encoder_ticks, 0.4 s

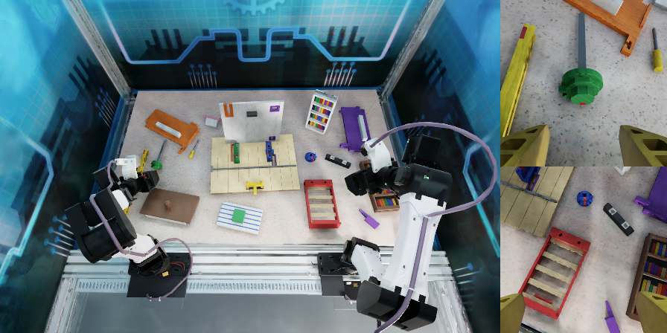R joints -20 54 68 -78 -24 -38, 199 -305 253, 53 24 -81, 41 -91 0, 74. L joints 34 83 24 10 38 15, 309 387 53, 77 -22 -59, -6 -96 28, 47. Camera -152 -7 942, 48 2 -88, 0 -100 -2
1816,2658,2824,1163,1773,1614,74,2436,2987,2319,2167,2480,2213,47

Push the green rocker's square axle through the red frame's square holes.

1816,2658,2824,1163,1773,1614,75,2379,3076,2334,2287,2412,2153,48
